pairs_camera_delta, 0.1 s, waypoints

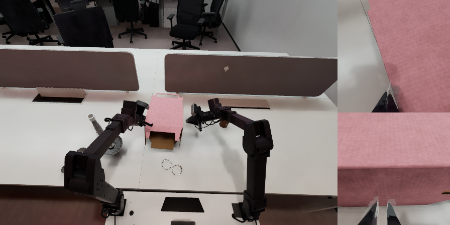R 118 51 914, -87 23 43, 11 -76 64, 10. L -146 39 845, 23 1 97, 91 36 -22, 0. Camera 817, 2 -64 -77

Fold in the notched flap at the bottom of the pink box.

R: position x=-6 y=-44 z=-51 rotation rx=-0.6 ry=+2.8 rz=-0.6 grip=+62 | L: position x=+25 y=+46 z=-54 rotation rx=+11.1 ry=-6.4 rz=-7.3
